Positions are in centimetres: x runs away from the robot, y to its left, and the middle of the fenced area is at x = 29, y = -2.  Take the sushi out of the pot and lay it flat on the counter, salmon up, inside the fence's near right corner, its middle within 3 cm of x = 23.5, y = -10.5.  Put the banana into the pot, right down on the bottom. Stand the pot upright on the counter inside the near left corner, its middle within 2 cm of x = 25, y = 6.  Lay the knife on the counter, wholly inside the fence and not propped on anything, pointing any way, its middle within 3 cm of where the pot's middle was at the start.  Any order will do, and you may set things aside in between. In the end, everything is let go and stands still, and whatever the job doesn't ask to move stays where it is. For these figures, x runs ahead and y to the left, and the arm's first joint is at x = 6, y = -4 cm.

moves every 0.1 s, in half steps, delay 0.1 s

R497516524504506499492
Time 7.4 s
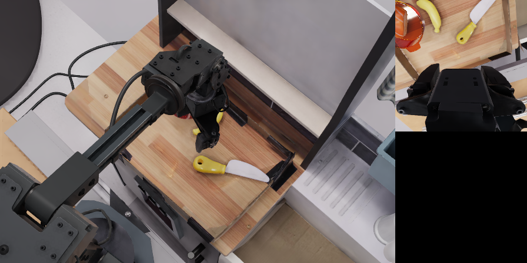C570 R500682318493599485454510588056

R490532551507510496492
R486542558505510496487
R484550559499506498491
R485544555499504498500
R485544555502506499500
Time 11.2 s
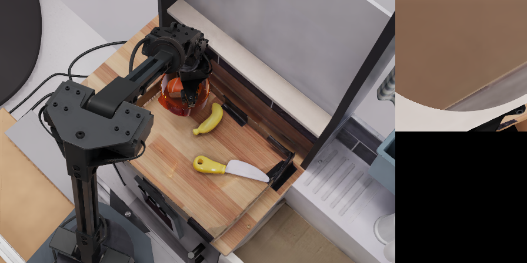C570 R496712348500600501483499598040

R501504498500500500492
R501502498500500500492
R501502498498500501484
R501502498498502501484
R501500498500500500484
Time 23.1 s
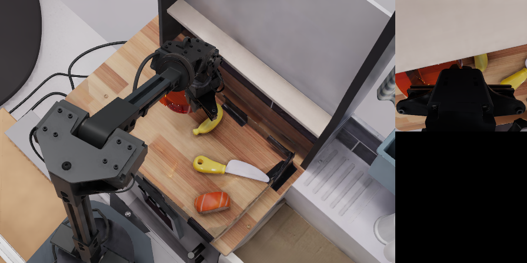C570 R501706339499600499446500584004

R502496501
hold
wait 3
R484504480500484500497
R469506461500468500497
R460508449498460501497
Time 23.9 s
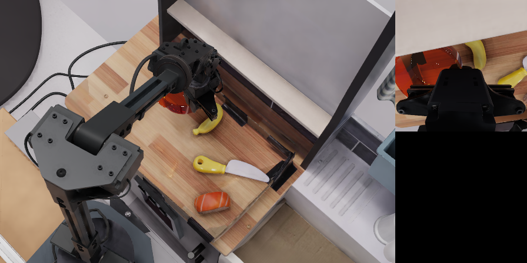C570 R499705337499600500440500580004

R461506453500460500497
R462506457502462499497
R468508464502468499497
R475506474500478500497
R482510480500482500497
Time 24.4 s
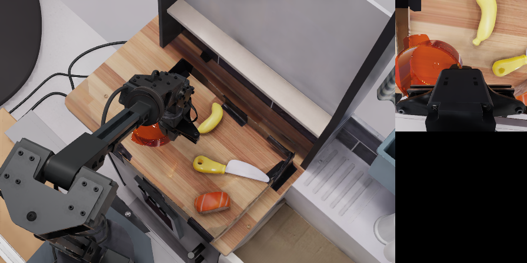C570 R490707326499600499418500558004

R485516484502482499497
R487516485500484500497
R493510490498490501497
R496510495
R497514497
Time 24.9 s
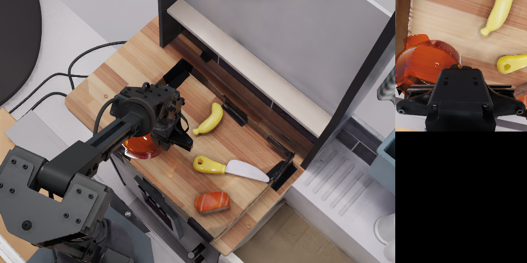C570 R487709323499600499411500546004

R496518495496498501497
R496520495
R496518495
R496514495
R496514495
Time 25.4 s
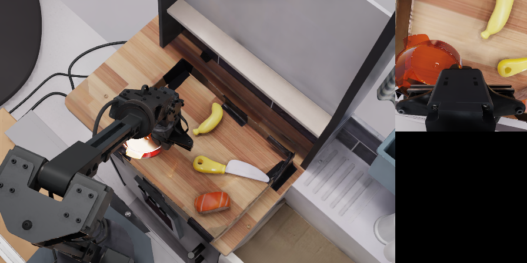C570 R487710323501600502411500546004

R496512495497500503515
R498510494497500503515
R496510495495500504511
R498510494
R498508494
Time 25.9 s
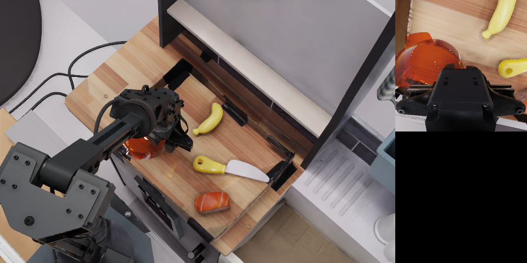C570 R487711323500600501411500545018

R499504498
R498502499
hold
hold
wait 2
R512470507502504499523
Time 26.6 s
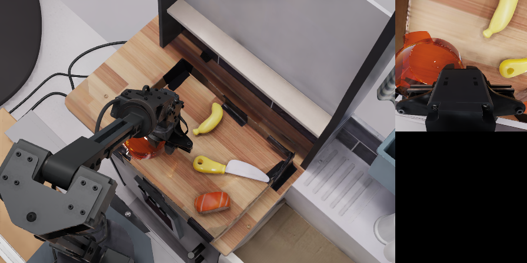C570 R487712323500600500411500545018

R523440514505506496523
R545452530505508496513
R564474539504512499500
R554490528500510500500
R546502520498512501500
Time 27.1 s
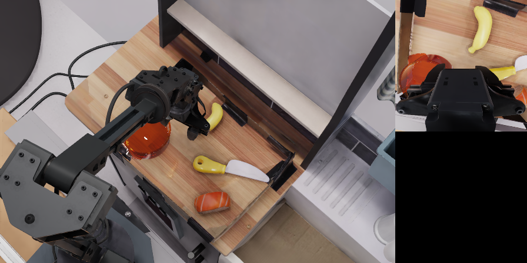C570 R495704328500600502413500549041

R541504519498512501500
R537502518498510501500
R529504514500510500500
R524506511500510500500
R519506509500510500500
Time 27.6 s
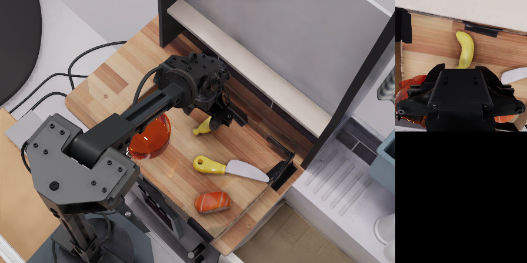C570 R503705333500600501416500555041

R517504509500508500500
R514506506500508500500
R512508507501510498500
R512510507501510498500
R512508505500508500500
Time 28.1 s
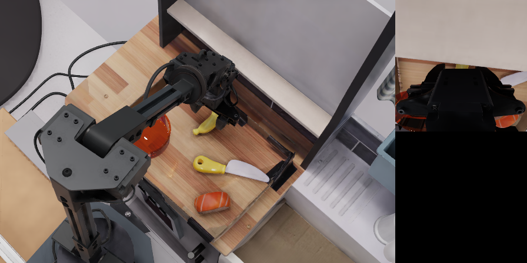C570 R506707334499600500420500560041

R507504504
R504500501
R504498501
R505498503
R505498503
hold
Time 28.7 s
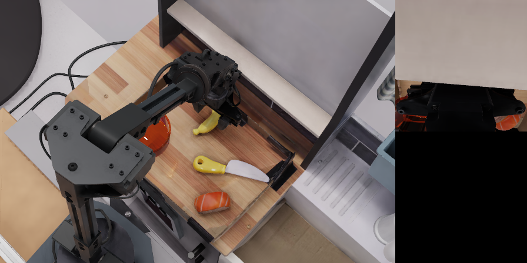C570 R507708335499600500421500562041

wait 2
R497516497
R494534493498500501500
R493536492
R494534493
R494526495
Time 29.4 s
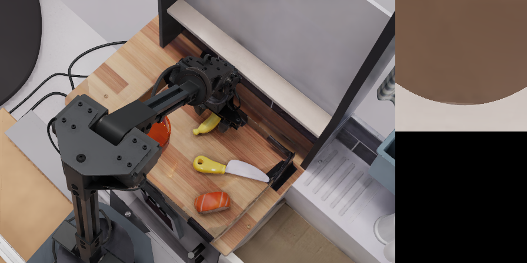C570 R507712335500600501422500562041

R494522495
R495514497
R495506497
R495502497499500502492
R495502497499500502492
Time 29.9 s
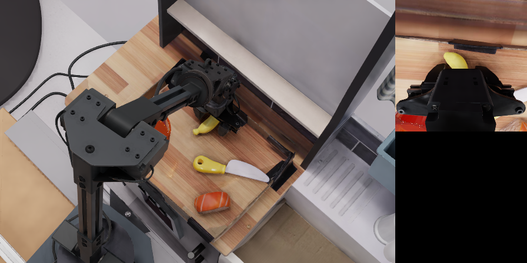C570 R507716335500600500422500563040

R498502499500498500484
R498502499500498500484
R497502497498500501484
R499500498500500500486
R498500501500498500487
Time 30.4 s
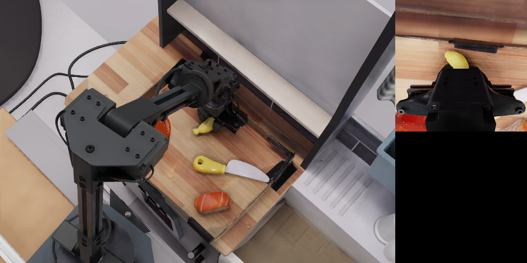C570 R507716335499600500422499563019

R500500500500500500488
R500500500500500500492
R500500500500500500492
R501474504502500499492
R504448507503500497490
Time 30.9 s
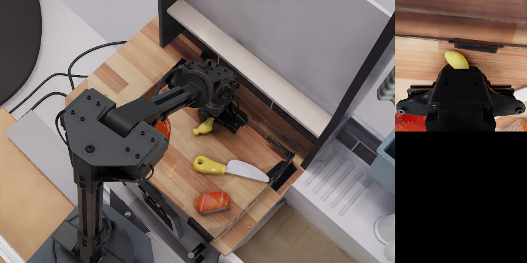C570 R507716335499600500422499563018

R505440509
R507438508505500496490
R507458508505500496490
R506478507505500496490
R504486505
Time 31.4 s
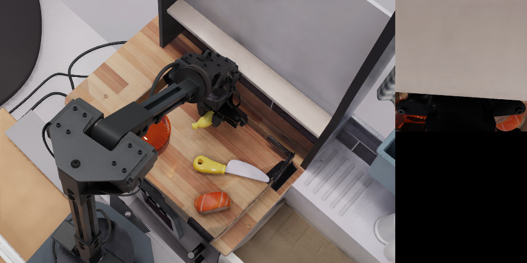C570 R507709334498600499422499563018

R504486505
R503488503
R503488503
R503490503
R501494502
hold
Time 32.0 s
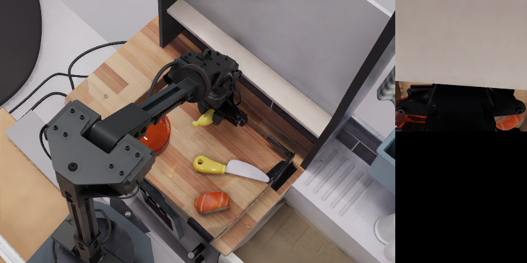C570 R507707335499600500422499563018

hold
hold
R475492493500506500490
R450484486498512501490
R434486482500518500490
R424494483500518500490
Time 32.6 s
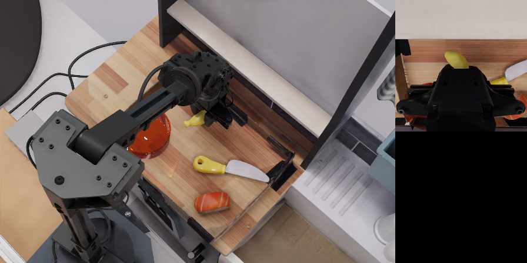C570 R502705333499600500429499570018

R440498487502514499490
R448500488502514499490
R455502489500518500490
R459502489500514500490
R467502493502514499490
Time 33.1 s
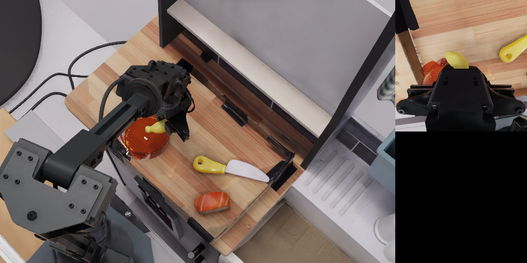C570 R488704329498600499443500582018

R473500494502514499490
R477500494500512500490
R480502496500510500490
R487502498
R489502497500506500490
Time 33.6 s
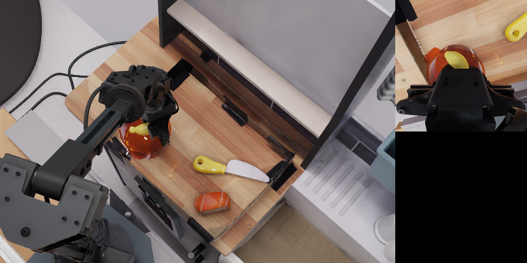C570 R483704328498600499454500589018

R486502496500514500490
R484502494500516500490
R487502498502512499490
R491502498
R496502499
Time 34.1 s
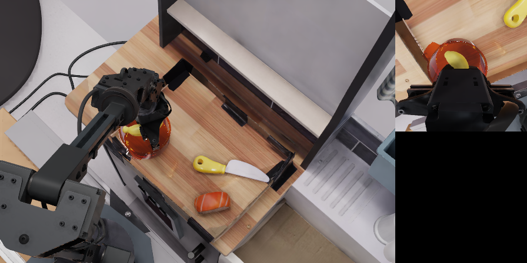C570 R481704327498600499464500593018

hold
hold
hold
R501518496498500501490
R504534493494500502490
R504526493494500502490
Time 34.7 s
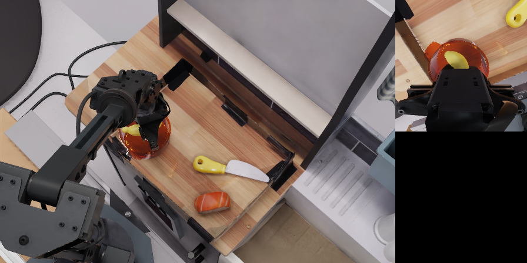C570 R480705327499600502464498593018

R503526495
R501532496
R498526494494500502490
R498524492494500502490
R499524496
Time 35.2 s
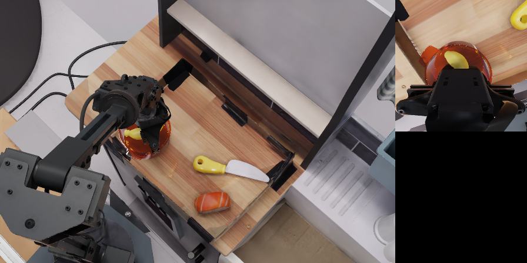C570 R481709327500600502464498593018

R500526494
R500520494
R500520494
R498522494
R498522492
